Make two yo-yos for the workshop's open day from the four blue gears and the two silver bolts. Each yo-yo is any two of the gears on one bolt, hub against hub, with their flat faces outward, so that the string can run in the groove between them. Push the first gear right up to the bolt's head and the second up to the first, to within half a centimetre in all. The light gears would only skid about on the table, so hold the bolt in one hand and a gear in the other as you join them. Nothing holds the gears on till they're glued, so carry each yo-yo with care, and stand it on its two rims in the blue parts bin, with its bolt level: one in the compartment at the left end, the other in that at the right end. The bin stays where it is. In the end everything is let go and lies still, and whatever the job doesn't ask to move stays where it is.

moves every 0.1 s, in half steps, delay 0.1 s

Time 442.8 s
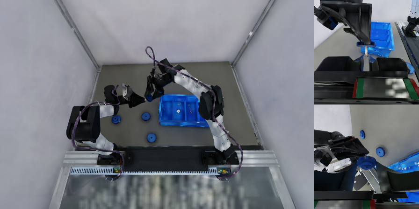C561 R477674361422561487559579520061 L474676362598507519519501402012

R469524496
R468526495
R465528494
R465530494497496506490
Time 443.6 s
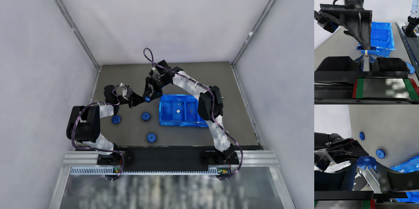C561 R475676360423562489560578520061 L474676362598506519519502402012

R477520496494496505490 L500504497
R480518496496496504490 L500504497
R489510497496496504490 L500502497
hold
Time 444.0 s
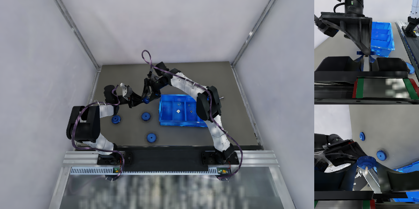C561 R472678360422561487558579520061 L473676362598507519519501402012

hold
hold
hold
hold
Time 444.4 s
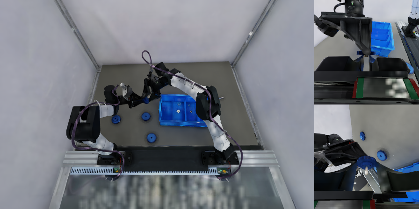C561 R472679360421560486558579519061 L473677362598507520520500402012

hold
R503496500
R507494502
R507494502500500500524
R506494500500500500524
R506494500500500500522
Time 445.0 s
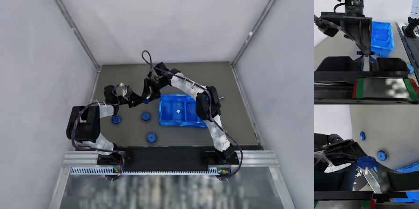C561 R472678360421560486557580519072 L473677362598507519520500402012

R507498505
R508500506
R508502506
R510504505502502496500
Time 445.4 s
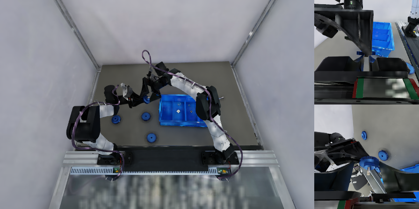C561 R471677359420558485555581519084 L474676362598507519519501402012

R517500506500502494500
R522494507500502494500
R546472512
R570454517
R592438505506498492500
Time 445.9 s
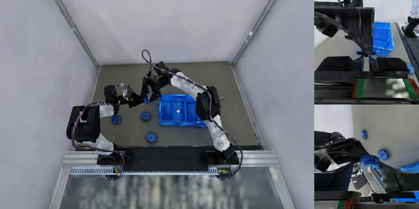C561 R472677359421559484556580519084 L474676362598507519519501402012

R611420493509496489500
R603416459515488484500
R589414431521480478500
R571428426522480477500
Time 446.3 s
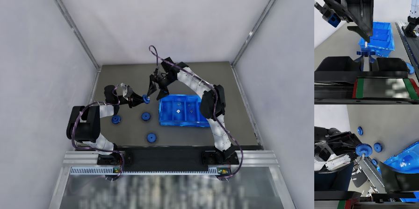C561 R485672359425564483561577520084 L474676362598507519519501402012

R565446418522478471500
R563464409523478465500
R560474415520480465500
R556488410521478461500
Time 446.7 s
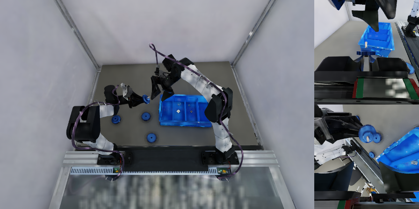C561 R491664349434573483566568533084 L474676362598507519519501402012

R553504410523476457500
R542526410524472453500
R535538411526472449500
R526546419527472450500
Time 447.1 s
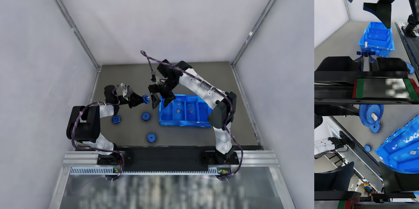C561 R494665336449584482570552548084 L474676362598507519519501402012

R523552427527476450500
R526536451524484461500
R517538462521488467500
R508548468520492468500
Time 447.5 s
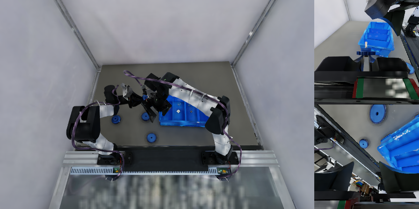C561 R492672324468593485569534563084 L474676362598507519519501402012

R497560462520490465500
R485574454518488464500
R478586455517490465500
R476586465518492467500
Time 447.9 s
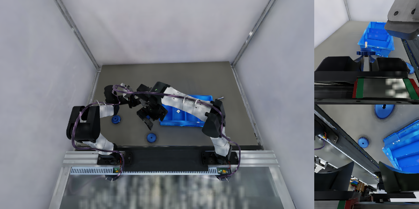C561 R488679316480597489566522572084 L474676362598507519519501402012

R486560485518498475500
R488548492519498480500
R490540498518500484500
R492538500516500485500
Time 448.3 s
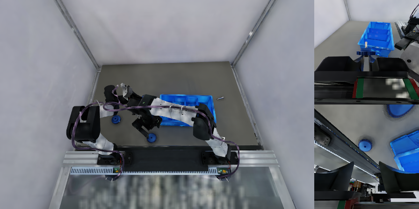C561 R484690310491599493564511576084 L474676362598507519519501402012

R494540497513498485500
R500536497513498485500
R500528500513500488500
R504522504512502489500
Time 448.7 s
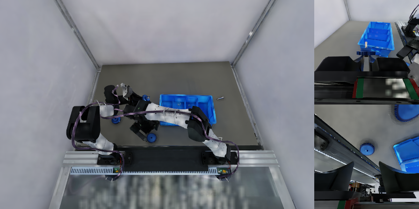C561 R481695307495600496562506578084 L474676362598507519519501402012

R504520507510502490500
R507520510510502490500
R510522510510502490500
R510522507510502490500
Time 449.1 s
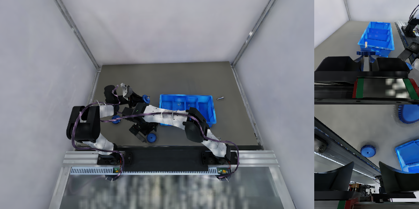C561 R480698307497600497562505578084 L474676362598507519519501402012

R511518506509502492500
R514516506509502492500
R518514508507502490500
R521514508508502488500
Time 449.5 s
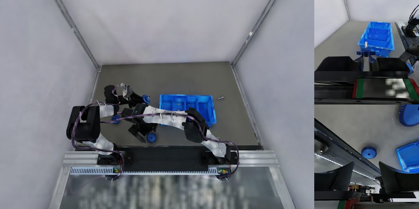C561 R479698307495600498562505578084 L474676362598507519519501402012

R522514507508502488500
R522514507508502488500
R521512505506500489500
R520510504503500489500
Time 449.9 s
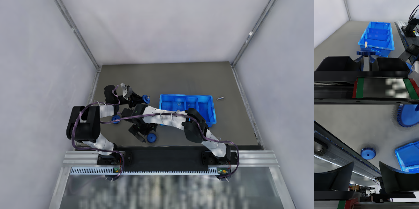C561 R479699307497600500563502578084 L474676362598507519519501402012

R514506501502500493500
R510502499
R507500499
R503496497
